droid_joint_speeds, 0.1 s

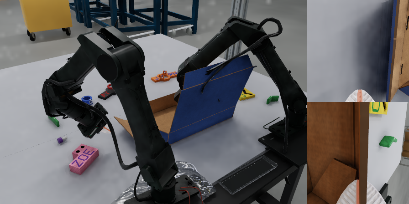R joints 49 128 82 -93 33 66, 223 -180 74, -4 -84 -54, -3 -54 84, 2. L joints 24 113 70 -64 38 28, 305 292 69, 1 -64 -76, -5 -76 64, 0. Camera -404 589 625, 71 -48 -51, -56 -83 0

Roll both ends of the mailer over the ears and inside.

[0.00, 0.00, 0.00, 0.00, 0.00, 0.00, 1.00, -0.16, -0.03, -0.19, 0.31, 0.07, -0.18, 1.00]
